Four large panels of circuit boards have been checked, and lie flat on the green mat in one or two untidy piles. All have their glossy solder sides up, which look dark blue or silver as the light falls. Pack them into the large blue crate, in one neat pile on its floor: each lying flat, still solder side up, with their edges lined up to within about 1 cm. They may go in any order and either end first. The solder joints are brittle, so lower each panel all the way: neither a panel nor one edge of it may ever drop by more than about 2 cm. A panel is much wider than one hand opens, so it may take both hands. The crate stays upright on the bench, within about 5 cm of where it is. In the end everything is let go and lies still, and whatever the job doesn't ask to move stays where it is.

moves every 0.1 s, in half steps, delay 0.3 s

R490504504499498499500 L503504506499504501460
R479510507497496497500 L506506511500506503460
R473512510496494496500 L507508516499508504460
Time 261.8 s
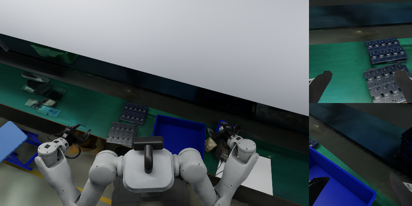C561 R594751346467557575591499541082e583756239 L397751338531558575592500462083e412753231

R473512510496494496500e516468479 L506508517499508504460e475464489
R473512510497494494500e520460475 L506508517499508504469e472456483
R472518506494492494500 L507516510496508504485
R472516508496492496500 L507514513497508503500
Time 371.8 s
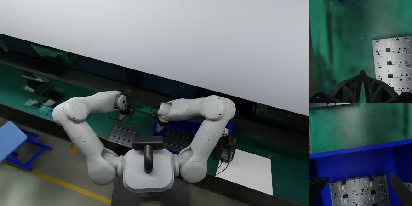C561 R511784354486599505536500593083e569660326 L460784374520598509465515408004e415664321

R472510506 L472512497
R472510506500496500500 L470514498497496500500
R473512507 L472514500
R473512507e486518520 L472514500
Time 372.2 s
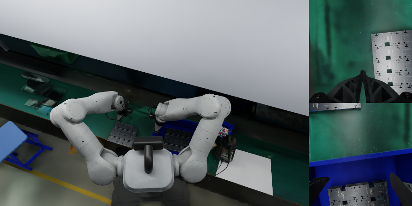C561 R507786355486599506535500594083e565661329 L456786374520598509466516407004e412666320

R473512504501498501500e487518518 L472514497500498500500
R473512504 L470514498
R482508504 L482510499500496500500
R480508503500498500500 L482512499
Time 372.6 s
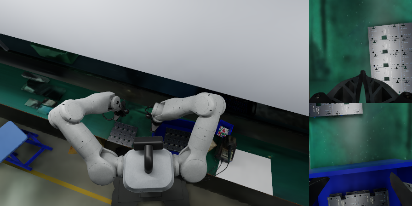C561 R502788356486599505533500594083e562664332 L450788374520598509467515407004e410667320

R477512500 L477516494
R475516500500496500500 L473518493e477516494
R475516500 L475518494499496499500e477518494
R475516500 L476518493
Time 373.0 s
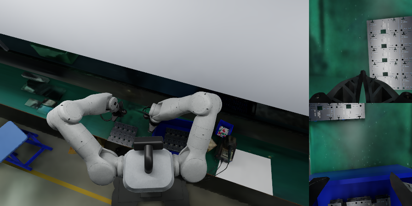C561 R498790356486599505532500595083e559666335 L446790374520598509469515406004e408668319

R475516500 L473518493
R475516500500498500500 L473518493
R475516500 L475518494499496501500
R482510501 L483514494
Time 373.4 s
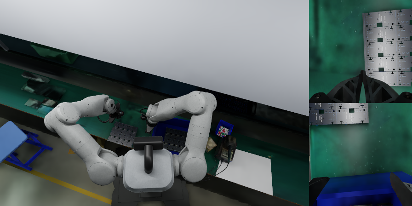C561 R494793355486599504531500595083e554668337 L441793372520598509470515406004e404671318

R483512497501498501500 L483514494
R480516497 L479520493
R477520494 L477524491
R477520497501498499500 L479524490
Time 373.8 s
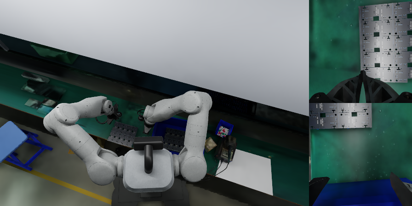C561 R490796355486599504530500596083e550671339 L437796371520598509471515405004e403672317

R479520496 L479522490
R477520494e487524513 L479522490499496499500
R477520494e490526513 L477522491e482520493
R479520493499498501500 L476524490
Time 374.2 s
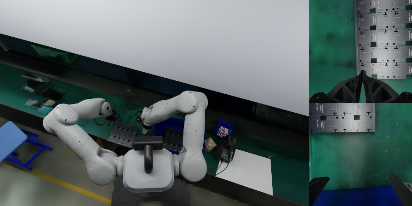C561 R486800354486599505529499596083e547674341 L433800370519598509471515405004e401674317

R484514496 L486516491
R484514499 L487518493
R482520496 L484522493
R480522494 L480526489
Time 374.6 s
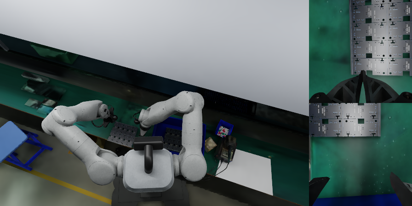C561 R483804352486599504528500596083e544678343 L429804369520598509473515405004e399677317

R480522494 L480526489
R480522494 L480526489
R479524493 L480526489
R479524493500498500500 L480526489499498501500
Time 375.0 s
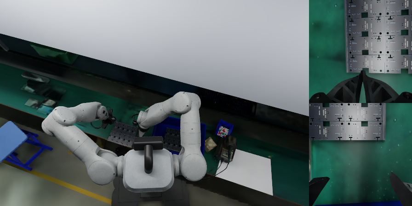C561 R480808351486599504528500596083e541682344 L426807367520598509473515405004e397679317

R480522494 L482526490
R486514497 L487518493
R489514497e473502496 L487518493e489516494
R486516497e469500494 L487518493e487518496
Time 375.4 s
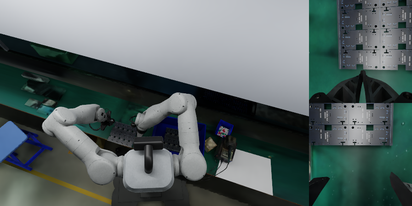C561 R476812350486599504527500596083e537685345 L423812366519598509473515405004e396682317

R490516499 L486520491
R490516499 L489518494
R490516496 L489516494
R490514499 L490514493
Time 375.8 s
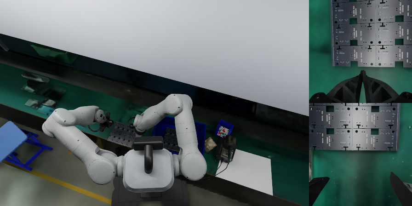C561 R474815349485599504527500596083e532687345 L421815365519598509473514405004e395685317

R492512500 L490514493
R493510499e482502496 L492514494
R493510499e482500496 L492512494
R494508500 L492510494
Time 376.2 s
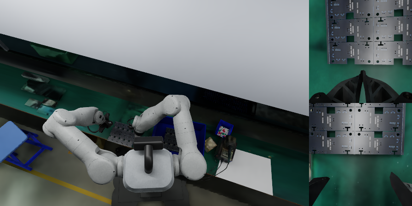C561 R472818348485599504527500596083e530689345 L419818364519598509473514405004e394686317

R493508501 L493510496
R494508497 L493510496
R496508499 L493508496
R496506501 L494508497
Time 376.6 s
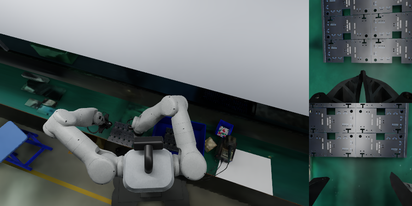C561 R471820348485599504527500596083e527690345 L418820363519598509473514405004e394687317

R496506501 L494508497
R496506501 L496506496
R497506500 L496506496
R497506500 L494506497
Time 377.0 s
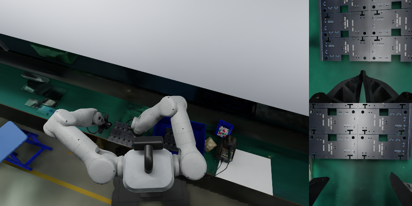C561 R470821347485599504527500596083e527691345 L417821363519598509473514405004e394688318

R497506500 L494508497
R494506500 L494508497
R494504500 L496506496
R496504501 L496506496
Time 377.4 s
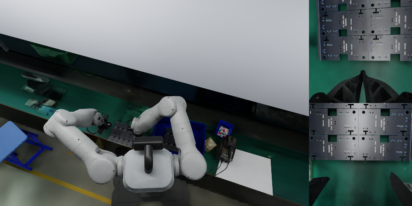C561 R470822347485599504527500596083e526692345 L416822363519598509473514405004e394689318

R496504501 L496506496
R496506499 L494508497
R497506500 L494506497
L497504497
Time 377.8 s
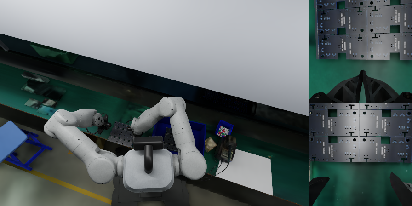C561 R469823347485599504527500596083e525693345 L416823363519598509473514405004e394689318

hold
hold
hold
hold
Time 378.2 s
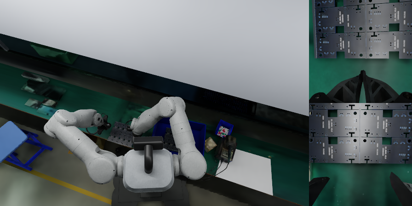C561 R468823347485599504527500596083e525694345 L415824362519598509473514405004e394691318

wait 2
R499510501 L501512499
R499522501 L503524497
R499528501 L504530496
R497526500501498501500 L504530496
R497520500 L504524496
R497520500 L506522497
R497522503 L506520500
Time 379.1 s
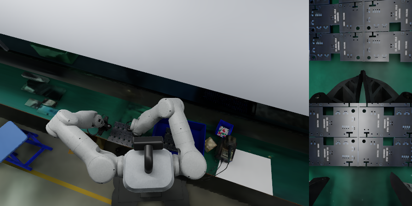C561 R468827347485599504527500596083e524697345 L415828362520598509474514405004e394693320

R497516500 L504516499
R492506500 L508508497497500497500
R483500503501500504500e492498497 L514502497497500494500
R489498503 L510500499
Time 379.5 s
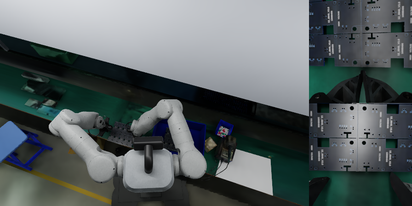C561 R468831348485599505526499596083e522700345 L416832361519598509473514405004e395696321

R493496501500500503500 L510498499499500496500
R489492503500500506500 L514498497e508496509
R486490503501500507500 L518498496499500496500e510496510
R486490503 L518498496
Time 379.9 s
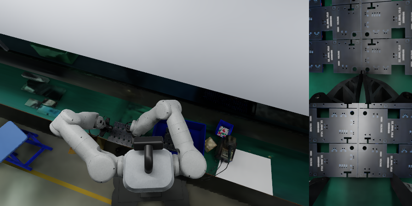C561 R466832348483598506526499596083e521701345 L418833361522597508474514404004e396697322

R483490506 L520496494499502493500
R480488506501498507500 L523494494499502493500
R476484507501500507500 L523492494499502493500
R475484506503500508500 L525492494499502493500
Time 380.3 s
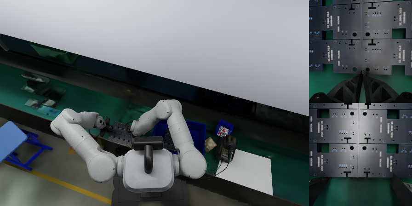C561 R466832348482598506526499596083e522701345 L418833361522597508475514404004e396697323

R473484504503500508500 L527494493497502492500e508494509
R472484506501500510500 L528494492497504492500e510494510
R470472507501500510500 L527482493497504494500
R470460507503500508500e499472496 L525472494499502496500
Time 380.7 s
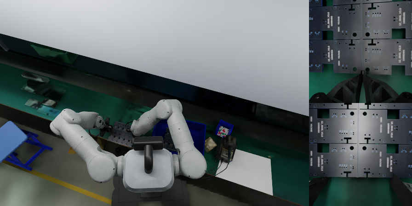C561 R466831348482598506526499597083e522700345 L418832361523597508475514404004e396696322

R470468507501500507500e496476496 L527478493499502496500
R470480507501498507500 L525490492499502493500
R472486506501500507500 L527496490497502492500
R472486506503500508500 L528496492499502493500
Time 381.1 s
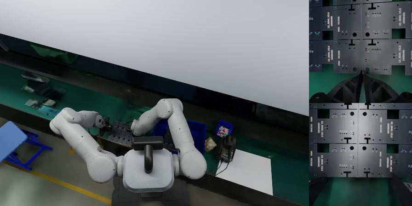C561 R466828348482598506526499596083e522697345 L418829361523597508475514404004e397694323

R472486506503500508500 L527496493499502493500
R472486506503500508500 L528496492497504494500
R472486506501500507500 L527496493497504494500
R472486506501500507500 L527496493499502493500
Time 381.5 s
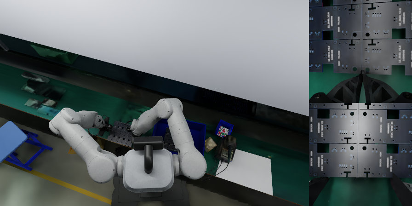C561 R466828348482598506526499596083e522697345 L418829361523597508475514404004e396693322

R470486507503500508500 L527496493499502493500
R470486507503500508500 L527496493499502493500
R472488506503500508500 L527496493499502493500
R472488506503500508500 L527496493497504494500
R473460507501500507500 L527470493497504494500
R476434507501500507500 L528442494499502493500
R494406517503500508500 L545416506499502493500
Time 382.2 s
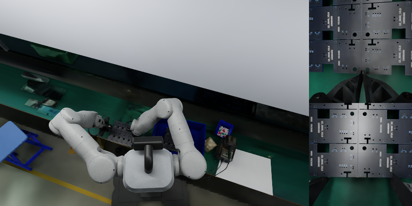C561 R466828348482598506526499596083e523696344 L418829361523597508475514404004e396693322

R513396524501500510500 L561402513499502493500
R531396534503500508500e578424490 L578402524501504493500e502448473
R541402536504500507500e584430485 L586408527501504496500e506458480
R548408534503504506500 L595412530500506494500
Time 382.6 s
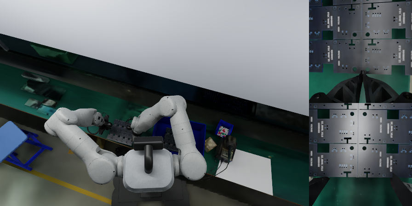C561 R469816349482598505526500596083e527687343 L421818362524597506475513404004e396686319

R549410533503504506500 L596414529500508494500
R555414530504504507500 L600418524500510494500
R559418523504504507500 L602420520500510494500
R565424514503506506500 L607426512501512496500
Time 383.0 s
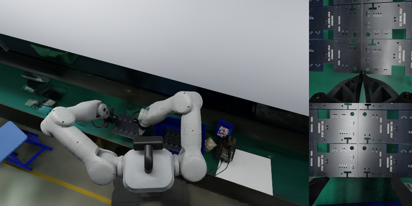C561 R481799354481598505528500596083e543673340 L433801368524597506475513404004e398677316

R569428507503506506500e595464445 L610432506501512496500e528478509
R548454503503504506500e572482462 L589458496499510496500e518492510
R520480500503504506500 L562482492499508496500
R510490499 L550498485497508497500
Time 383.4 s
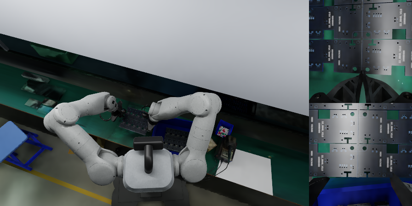C561 R497785357481598507532500595083e559662332 L450786373525597506471513405004e404670317

R511490500503500506500 L551498486499506496500
R511490500503502506500 L551498486499506496500
R510490499503502506500 L550498485499506496500
R508490500503500506500 L548496486499506496500
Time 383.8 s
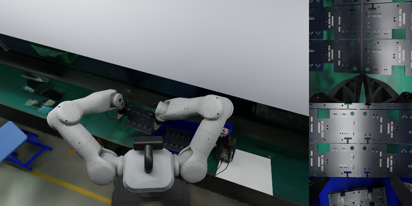C561 R506782356482598507535500594083e568660327 L459783373525597506467514406004e407669319

R508490500503500506500 L548496486496506496500
R510492499503502506500e531504486 L550498485496506496500
R508494497504502507500e534506486 L548500483499506496500
R508494497504500507500 L550500482499506496500
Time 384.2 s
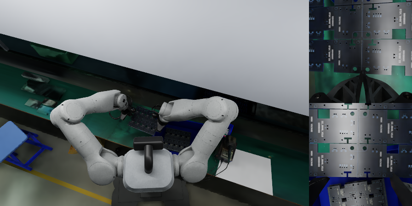C561 R512782355482598507536500593083e573660324 L465783373525597505466514407004e410669321

R510494496503500506500 L548502480497506497500
R508494497503500506500 L550502482497506497500e508510514
R508496497501500507500 L548502480499506496500e507512513
R510496496501500507500 L550500479497506494500
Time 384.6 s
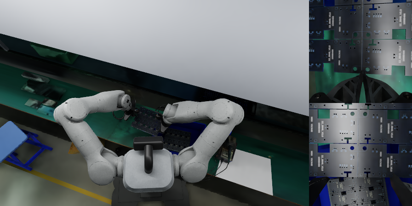C561 R517783353482598508538499593083e578661321 L471783372525597505465514407004e413669323

R510494496503502506500 L550500479497506494500
R499492501503500506500 L538500485497506497500
R499494501503500506500 L537500483497504497500
R504494499504500507500 L543500480499504496500
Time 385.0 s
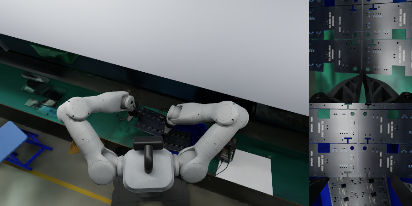C561 R523784351482598508540500592083e583661318 L478784371526597504463514408004e415670326

R508496497504500507500 L548500478499506496500
R510496496503500506500 L548500475497506497500
R510496496503500506500 L550500476496506496500
R508494497503498506500e531512478 L548502475497504494500
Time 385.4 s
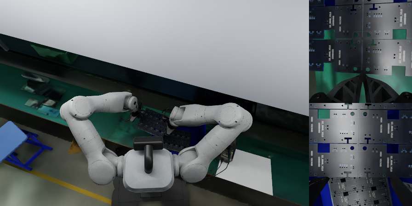C561 R527784350482598509540499592083e585662316 L481785370525597505463514408004e417671328

R507494499503498506500e531512478 L547502476499504496500
R509496494501500507500 L548500475497506497500
R501494499503500506500 L540498478496506496500
R500494500504500507500 L538498479497504494500e506512509
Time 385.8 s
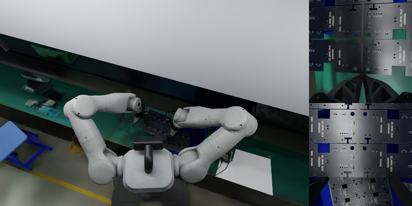C561 R532785348482598509540499591083e590663312 L487786368525597505463514408004e420671329

R504496501504498507500 L543500478499504496500e507512510
R508498497503498506500 L547502473496504496500
R510496496503498506500 L548502472496504496500
R508496497503498506500 L548502475499504496500
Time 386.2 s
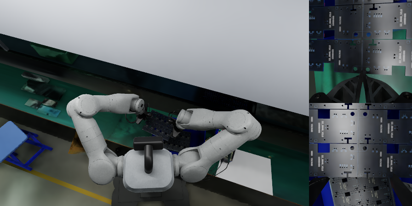C561 R537786346482598509541499591083e593664309 L491787367525597505462514409004e423672331

R508496497503498506500 L548500475499504496500
R507498496503498506500 L547502471496504496500
R507498496504498507500 L545502472496504496500
R497496500503498508500e516508482 L537498478497504497500
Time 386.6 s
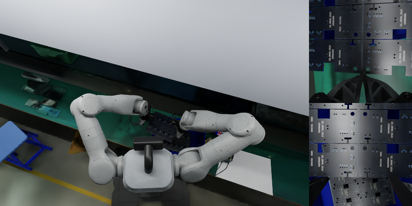C561 R542787345482598509541499591083e596664305 L497788365525597505463514408004e425674333

R496496499501500507500e514508483 L538500476497504497500
R503498497503500506500 L543502475497504494500
R507500496503498506500 L547504471497506494500
R504502496503498506500 L545504469496504496500
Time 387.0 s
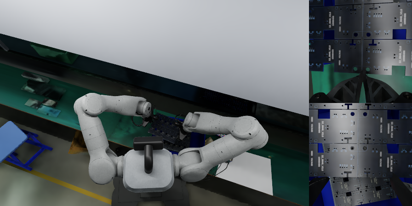C561 R547788343482598508540500591083e598664301 L501789363525597505463514408004e429675335

R507502496503498506500 L547504471496504496500
R506502497504498507500 L547504471497504497500
R506502497504498507500 L547506471499504496500e515520513
R506502494503498506500 L547504471497504494500e514522511
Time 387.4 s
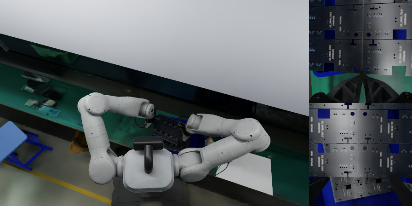C561 R552790341483598508541500591083e599664299 L506790361525597505463514408004e432677336

R496498499501498507500 L538502473494504494500
R496502501503496506500 L537504475496504496500
R499506501504496507500 L538508473
R500510497503496506500e511512494 L541510470497502494500
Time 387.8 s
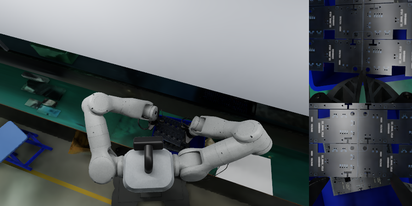C561 R556792339482598508540500591083e599664297 L511792359525597505463514408004e434679339

R500512497503496506500 L541510470497502494500
R499512496501496507500 L543512469497502494500
R499512496501498507500 L544512471
R499512496501498507500 L543512469496504496500
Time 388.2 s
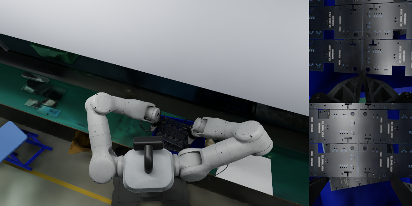C561 R561795338483598509539499592083e600665296 L515796357525597505464514408004e438682340

R499512496503496508500 L543510469496502496500e537504506
R494516500503494508500 L538514470e535504504
R487520501501494507500 L533520473499502496500
R484520504501494507500 L530522473497500494500
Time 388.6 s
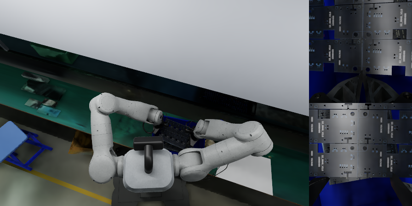C561 R565798336482598508538499593083e601666297 L519799355525597505465514407004e441685342

R483520506503494508500 L527522473496498496500
R482520507503492508500 L528522475e531508503
R482520507504492507500 L530522473497498494500e537504500
R482520507504492507500 L530520476
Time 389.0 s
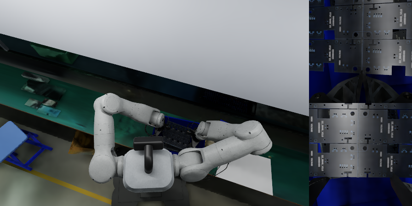C561 R568804335482598507535500594083e603670299 L521804352525597506468514406004e446688343

R480518506503494508500 L530518476499500496500
R477508506503496508500 L527510479
R473508507503494508500 L524510479496500496500e530496496
R472510511503492508500 L524512482497498494500e535494496
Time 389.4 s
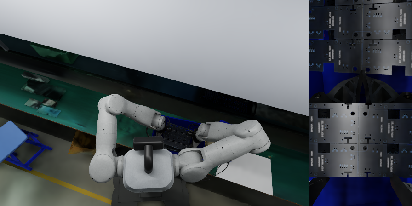C561 R570809335483598507532499595083e605673301 L523809351524597507471514405004e450689343

R473512513503492508500e514528500 L526512483
R473510510503494508500e514526497 L526510480497500494500
R473510507501494510500 L528510480497498494500
R473506507503494508500 L528508480497498494500e530498496
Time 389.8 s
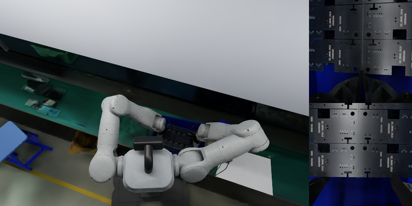C561 R571813336482598506529499596083e606677302 L523813349524597508473514405004e455690343

R472504508503494508500 L526506480497500494500e533492493
R470504510503494508500 L526504486500502494500
R470502510503496508500 L527502487499500493500
R470502507501496510500 L528502483499500493500
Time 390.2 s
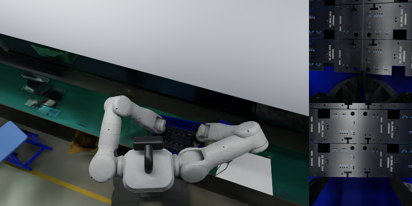C561 R572816335482598505527500596083e608681303 L524816348523597508477513404004e457692343

R472500508503496508500 L528502483499500493500e521498496
R470500507503496508500 L527500482497502494500e523496494
R469498508503496508500 L526498486497502494500
R470498510504496510500 L528496489497502492500
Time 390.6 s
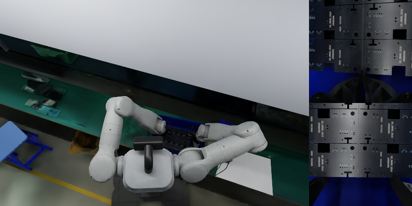C561 R572818336482598505525500597083e608683304 L524818348523597509478514403004e459692343

R470496510503496508500 L528498486497502492500
R470496507503496508500 L528498486499502493500
R470496507503496508500 L528498486499500493500e518498496
R470496507501496510500 L528498486499500493500e518496496
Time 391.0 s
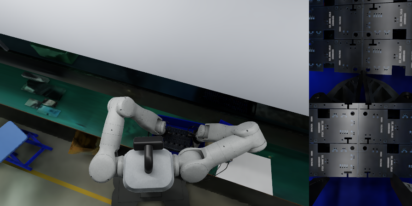C561 R572819336482598505524500597083e609684304 L524820347523597509479514403004e462692342

R469496508503496508500 L527496487499502493500
R470496510504496510500 L528496489499502493500
R469496508503496508500 L528496489499502493500
R470496507503498508500 L528498486499502493500
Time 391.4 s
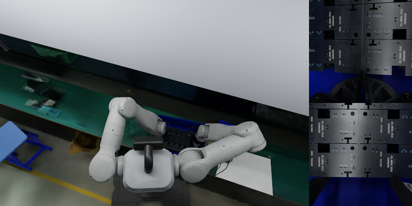C561 R573820336482598504523500597083e609685305 L524821347523597509480514403004e463692342

R469496506503498508500 L528498486499500493500
R470498507501496510500 L528498486499500493500
R470496507501496510500 L528496486499502493500
R469492508503498508500 L528494489497502494500
